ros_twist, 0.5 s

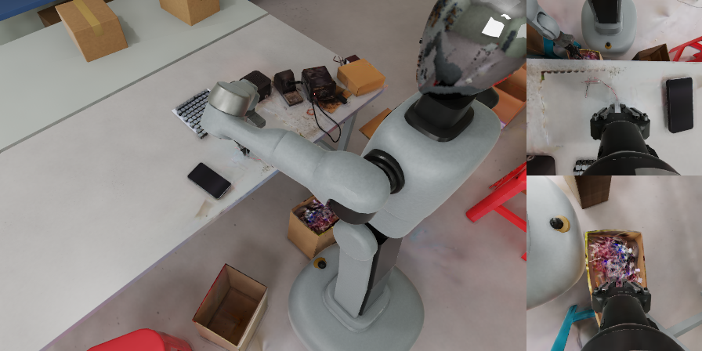R 277 -230 -447, 26 15 -95, 95 -20 23, 16. L 536 81 15, 0 -1 -100, -3 100 -1, 16. Camera -152 625 1105, 42 -39 -82, -68 -74 0

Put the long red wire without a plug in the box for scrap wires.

right_twist: {linear: {x: 0.000, y: 0.000, z: 0.000}, angular: {x: 0.00, y: 0.00, z: 0.00}}
right_gripper: {position: 0.017}
left_twist: {linear: {x: 0.000, y: 0.000, z: -0.011}, angular: {x: 0.00, y: 0.00, z: 0.00}}
left_gripper: {position: 0.017}
